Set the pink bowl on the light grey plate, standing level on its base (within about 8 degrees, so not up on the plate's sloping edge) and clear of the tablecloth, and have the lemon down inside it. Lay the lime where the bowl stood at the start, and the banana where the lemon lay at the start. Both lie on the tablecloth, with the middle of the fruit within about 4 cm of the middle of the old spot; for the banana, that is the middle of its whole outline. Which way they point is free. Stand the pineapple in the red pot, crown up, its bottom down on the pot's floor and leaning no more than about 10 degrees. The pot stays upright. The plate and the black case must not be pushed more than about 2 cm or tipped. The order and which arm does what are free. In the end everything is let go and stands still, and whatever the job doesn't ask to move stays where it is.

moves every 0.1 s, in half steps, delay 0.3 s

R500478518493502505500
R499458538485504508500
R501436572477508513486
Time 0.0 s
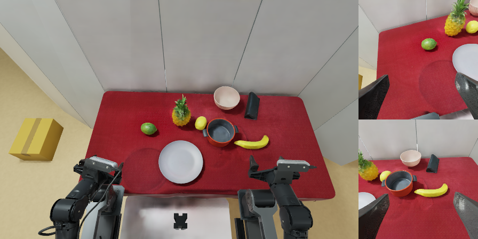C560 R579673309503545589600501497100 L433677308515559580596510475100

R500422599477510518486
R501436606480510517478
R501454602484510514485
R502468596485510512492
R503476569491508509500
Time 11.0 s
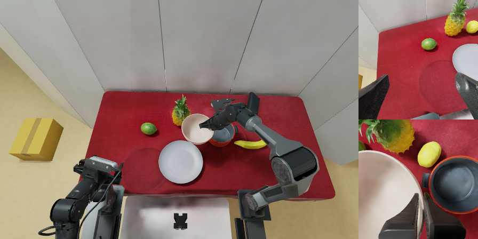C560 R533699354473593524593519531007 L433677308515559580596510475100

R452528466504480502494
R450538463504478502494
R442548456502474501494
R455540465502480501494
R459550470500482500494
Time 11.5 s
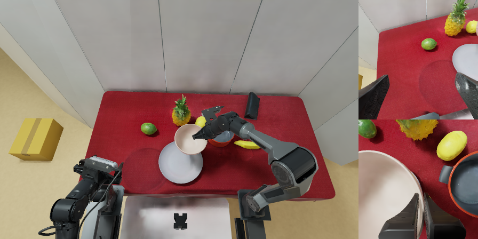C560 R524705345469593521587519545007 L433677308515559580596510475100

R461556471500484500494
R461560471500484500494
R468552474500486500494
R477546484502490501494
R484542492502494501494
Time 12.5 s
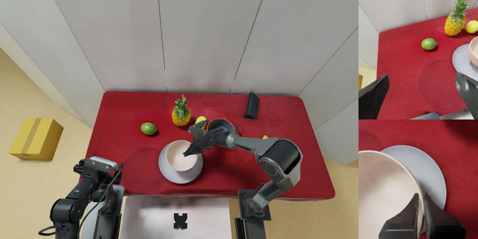C560 R513721336465592517579520558007 L433677308515559580596510475100

R496530498
R497528496
R497522496
R499518497
R498514499499496497524
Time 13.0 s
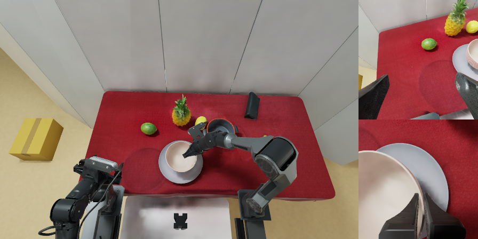C560 R513724336464592517579520558007 L433677308515559580596510475100

R499512497499496497524
R499512497499496497517
R499512497
R498510499
R497504501
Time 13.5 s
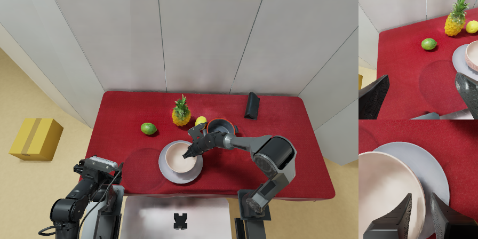C560 R513725336464592516579520558029 L433677308515559580596510475100

hold
hold
hold
hold
hold
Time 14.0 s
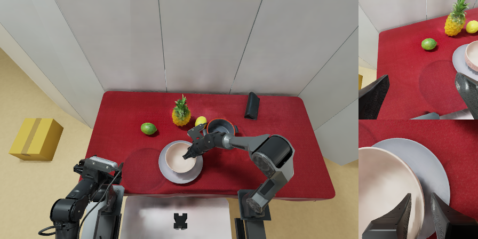C560 R513726335465592516578520559029 L433677308515559580596510475100

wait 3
R512474495
R521448490
R522422505504502502500
R521412520506502501500
R512402551515504501529
R507396573521506502529
R500396590526508502540
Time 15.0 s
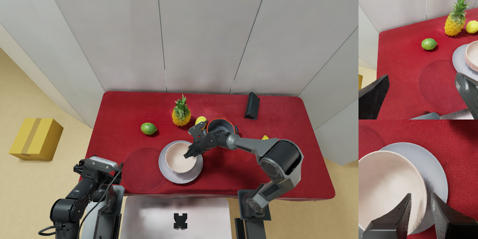C560 R514714337463591518577519561035 L433677308515559580596510475100

R498400598526508502535
R495404601527510500531
R494410603527510500515
R489424607527512500505
R489432612527514500500
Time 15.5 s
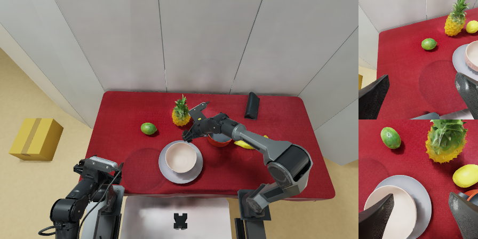C560 R511695354461585535578511561094 L433677308515559580596510475100

R493460582518512500500
R500484552510508498500
R504500531505506498500
R503502524
R502500526504504500500
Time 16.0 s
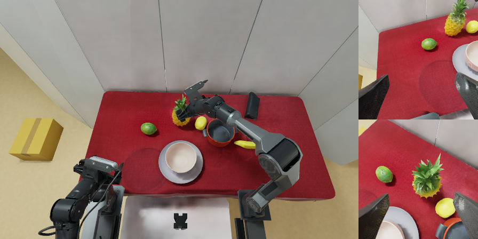C560 R506683372462578550581502558099 L433677308515559580596510475100

R502498526504504502500
R504496522
R506496514
R506496510
R507496508
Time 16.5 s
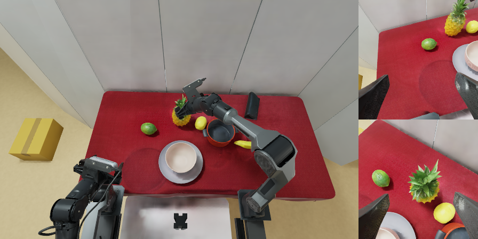C560 R505685376463578551582501557099 L433677308515559580596510475100

R507496508
R507496508
R506496505
R503496504
hold
hold
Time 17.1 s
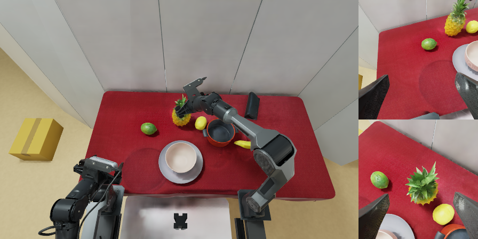C560 R506684377463577552582501557099 L433677308515559580596510475100

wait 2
R494522520
R487546538501502498500
R488544536
R482548534
R480546535
R478542534
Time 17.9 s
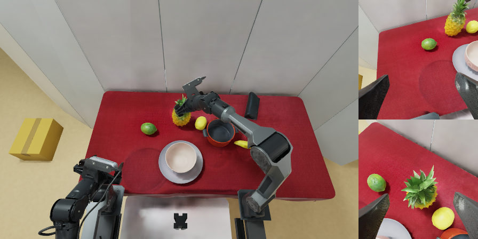C560 R505689381464577552583501556099 L433677308515559580596510475100

R483540529
R491524518500502500460
R495510509502502501460
R498502504502500501460
R497500501500500500460
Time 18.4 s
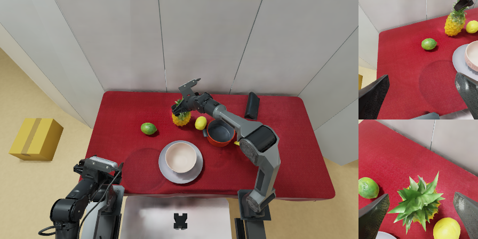C560 R501698387465578552583500555086 L433677308515559580596510475100

R499502497500500500460
R499502497497500501460
R501502498498500499460
R501502498498500499460
R502480496
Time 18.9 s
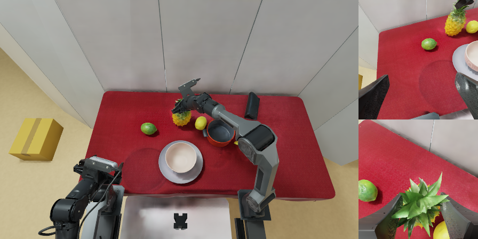C560 R501698388465577553584500555056 L433677308515559580596510475100

R504460493
R504434493
R502410496
R500392500504498505490
R498388499506498505490
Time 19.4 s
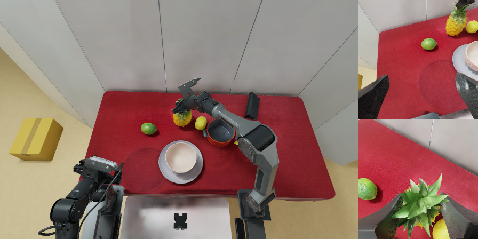C560 R502696387467579551584500554056 L433677308515559580596510475100

R497418496504498505490
R499450497
R497472496
R497480496
R496480498
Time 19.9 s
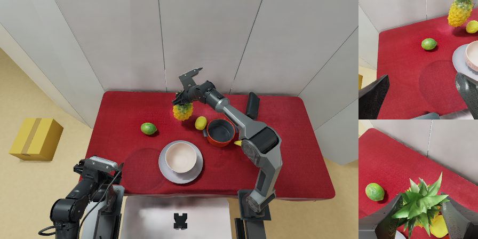C560 R502681388466578552584500554056 L433677308515559580596510475100

R496480498
R496480498
R498484499
R498490499
R498496499
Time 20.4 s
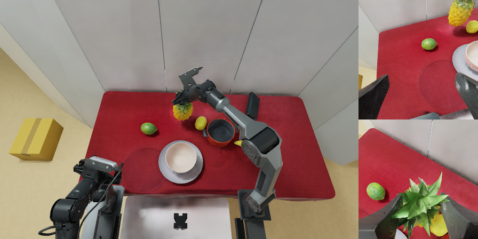C560 R502680387466578552584501554056 L433677308515559580596510475100

hold
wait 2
R510496494
R522492489
R548490477497500496490
R568494468496502495490
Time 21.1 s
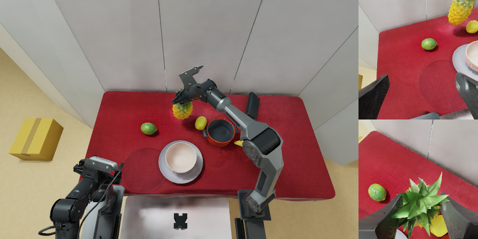C560 R502679387465577553584501555056 L433677308515559580596510475100

R585496463494502495490
R563502474496502495490
R561504473495502497490
R569506471
R578504462495500497490
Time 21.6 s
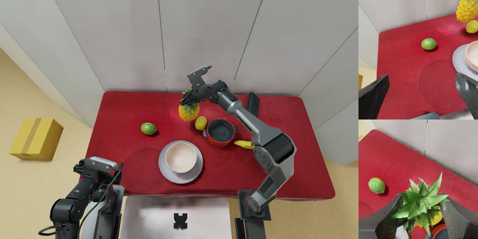C560 R513674382465577553584500555056 L433677308515559580596510475100

R561504473
R560504471
R567506467
R578508459
R560510471
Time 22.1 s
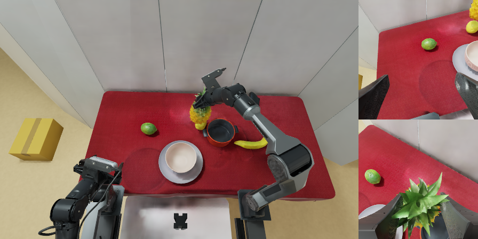C560 R525672376465578553584500555055 L433677308515559580596510475100

R560514471
R567518467497500501490
R578520459
R557518469
R551532472
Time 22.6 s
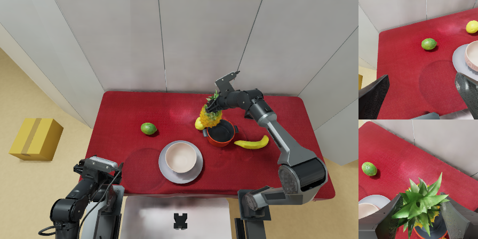C560 R540671369465577553583500555055 L433677308515559580596510475100

R551546472497500501490
R539572477
R523584490
R510576498
R506568501
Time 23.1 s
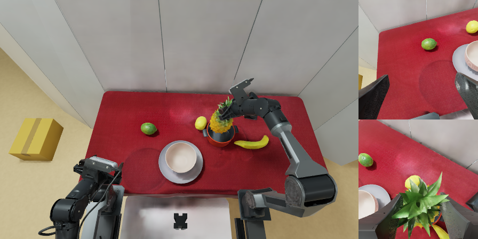C560 R550676364464577553583501556055 L433677308515559580596510475100

R505562503
R505560503
R504554502
R504546500
R505542498
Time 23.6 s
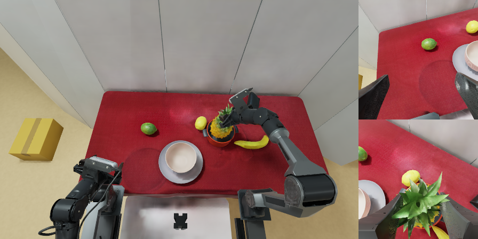C560 R550687364463576554583500556055 L433677308515559580596510475100

R505540498
R504540497
R505540496
R505540496
R505536496494502499490
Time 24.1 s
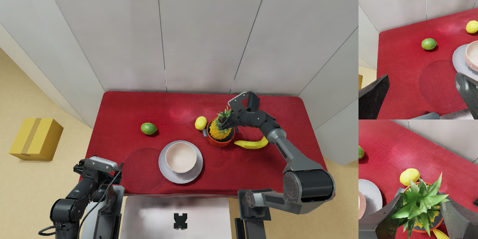C560 R550691364463575555583500556055 L433677308515559580596510475100

R505530496494502499490
R505524496494502499490
R503522495493502501540
R504522493493502501540
R504522493493502501539
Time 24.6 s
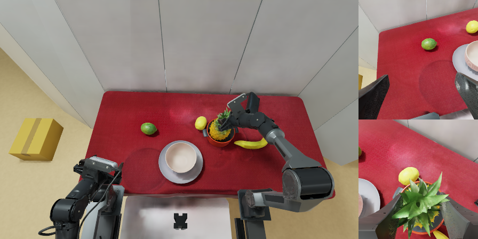C560 R550693364464575555583499556055 L433677308515559580596510475100

R504522493493502501519
R501518494
R500512496
R501504498
hold
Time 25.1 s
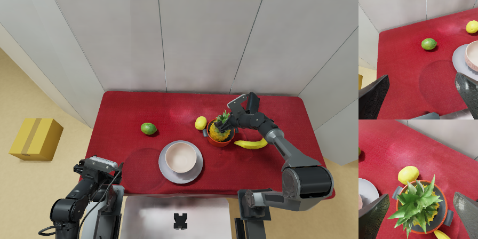C560 R551695364464576554583500555099 L433677308515559580596510475100

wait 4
R510476480
R523452465
R520428461495496497500
R513416466492492494500
R493412492481486488500
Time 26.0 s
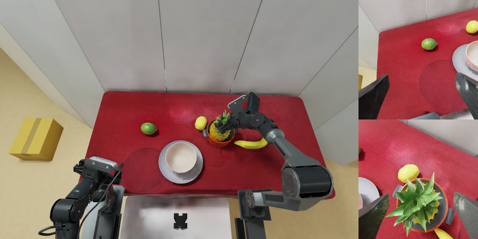C560 R552693362464576554584501554099 L433677308515559580596510475100

R478416511475484483500
R459450526469482477500
R449488532467482472500
R449528532470486471500
R451548533477490470500
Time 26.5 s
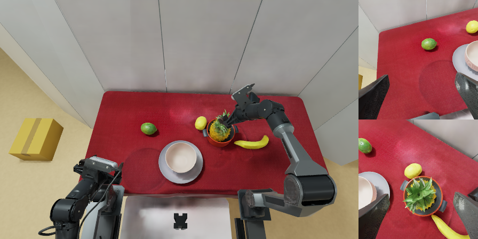C560 R550677362466585540579503562099 L433677308515559580596510475100

R454556532483492473500
R459560531489492474500
R463564528492494476500
R465566525493494478500
R474544520497496485500
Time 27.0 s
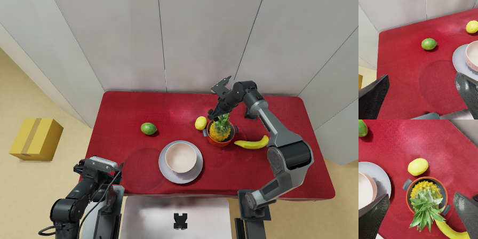C560 R539689369481596520573500568099 L433677308515559580596510475100

R475546523502498488500
R472552524505498487500
R468560526505496487500
R475548523504496488500
R481538519505496491500
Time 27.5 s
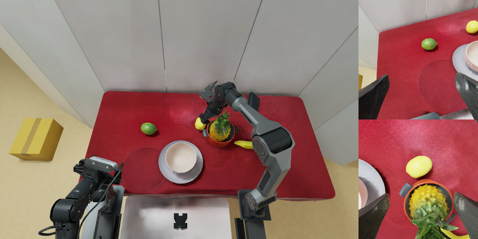C560 R534703372492599515571495570099 L433677308515559580596510475100

R484528519505498494500
R485526517507498495500
R485522515506498497500
R488516514506498497500
R490514511
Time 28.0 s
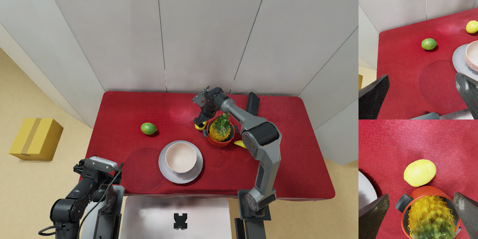C560 R531712373497599514570492571099 L433677308515559580596510475100

R491512509
R491512509504498497500
R491512509
R492510507503498495500
R492502507
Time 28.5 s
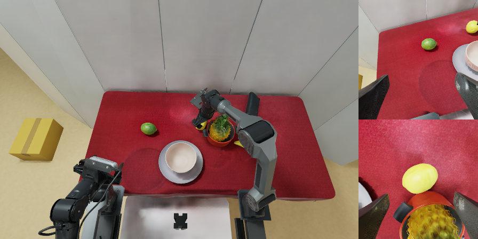C560 R530717375499599515570490571099 L433677308515559580596510475100

R492496507
R494490508
R494490508
R494490508
R495490506
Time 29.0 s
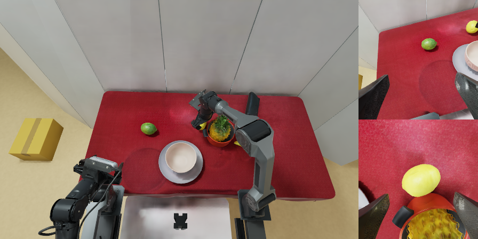C560 R530719375500599514570489571099 L433677308515559580596510475100

R497492505
R498496504
R499496502
hold
hold
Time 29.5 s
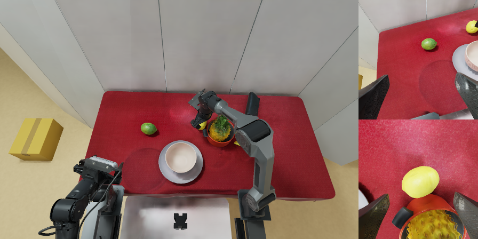C560 R529718376501599516569488571099 L433677308515559580596510475100

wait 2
R500528504
R500558509
R500558509
R503566508
R504570509
R506566510
R507562508
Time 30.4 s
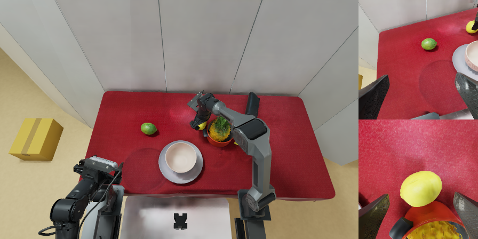C560 R528725377501599517569488572099 L433677308515559580596510475100

R509540505500500500460
R508522502500502500460
R509512500500502500460
R507510499499502502460
R507510499499500502460
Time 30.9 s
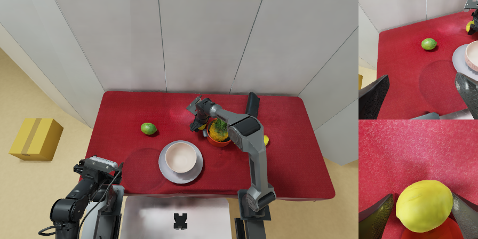C560 R527734378500599517568487572076 L433677308515559580596510475100

R508510497500500500460
R508508497498502499460
R506484501
R506462505
R505440512
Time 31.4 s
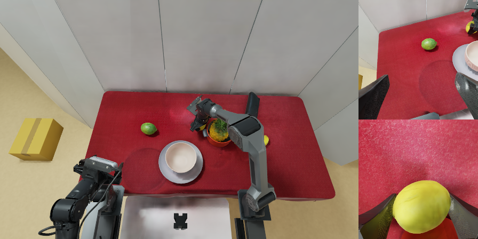C560 R528735379500598518568487572075 L433677308515559580596510475100

R501420519
R497432519
R494454511
R494474503
R492482503
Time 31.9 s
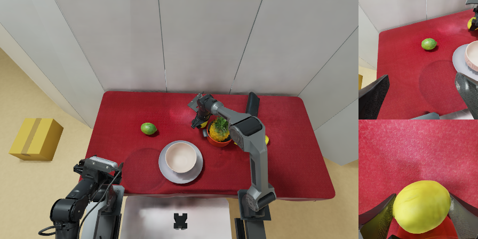C560 R530727381502599516569487571075 L433677308515559580596510475100

R493482505
R493482505
R494484503
R496488500
R497494501
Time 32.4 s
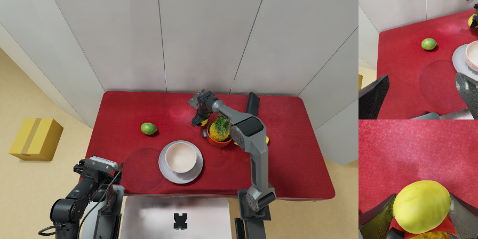C560 R529725381501599516569487571075 L433677308515559580596510475100

hold
hold
hold
hold
R496488491
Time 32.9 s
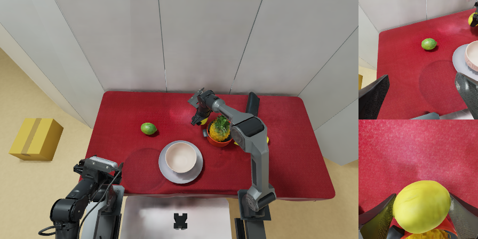C560 R529724382501599517569487571075 L433677308515559580596510475100

R490478479499498502490
R475454449498498504490
R459440418497498505490
R454446406495498506490
R457456410493500505490
R462466417494500503490
R462474417494500503490
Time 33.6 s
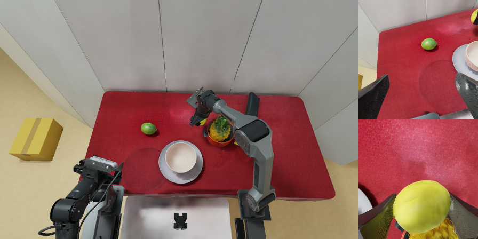C560 R524714373498598518568489573075 L433677308515559580596510475100

R463476415494500503490
R463480415492502503490
R461486414492502503490
R462490413493502501490
R463494411493500501490
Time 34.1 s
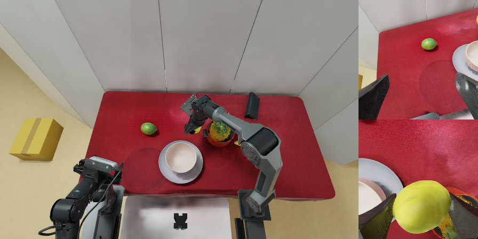C560 R516706358494599515567493574075 L433677308515559580596510475100

R463506411493500501490
R462514413493500501490
R462522413493502501490
R463534420494502503490
R462546426495502504490
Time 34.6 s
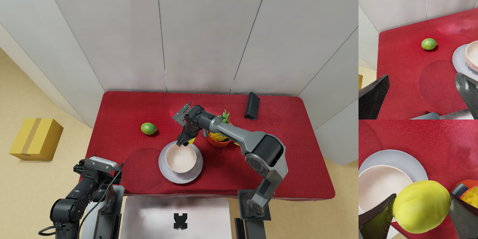C560 R508703341493599511566496575075 L433677308515559580596510475100

R467550438
R474564455
R484574469
R490570481
R495564488498500499490
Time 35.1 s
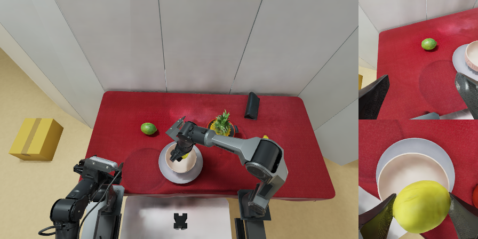C560 R501710327491599509567500575075 L433677308515559580596510475100

R499556493
R500552496
R502548496
R502538496
R505534496
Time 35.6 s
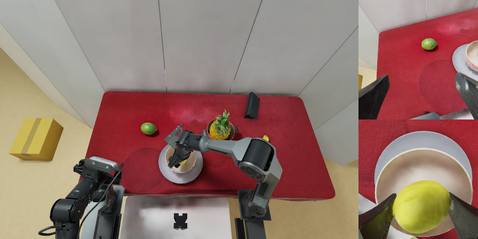C560 R500720325490599508567501574075 L433677308515559580596510475100

R506532497
R506534497
R506534497
R506534497
R505528498
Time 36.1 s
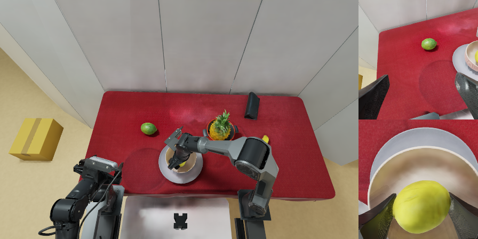C560 R499725325490599508567501574075 L433677308515559580596510475100

R507522499
R508518497
R508516497500500496514
R508516497500500496512
R508516497500500496510
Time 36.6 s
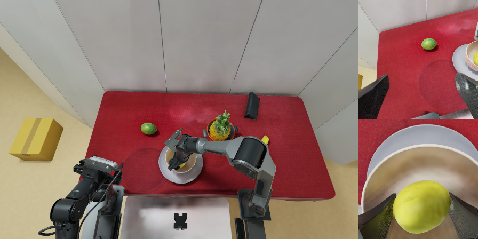C560 R499727325489599508567501574075 L433677308515559580596510475100

R506514497
R504510497
R501504498
hold
hold
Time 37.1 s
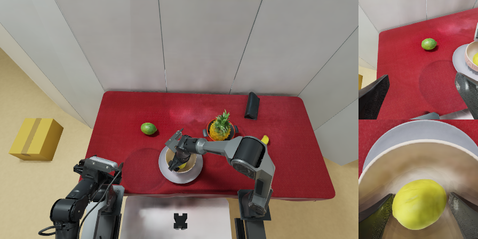C560 R500729325491599508567500574085 L433677308515559580596510475100

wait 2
R504466497
R507434495
R502410501501496503500
R493398510499494506500
R472416533502486513500
R458436550502480517500
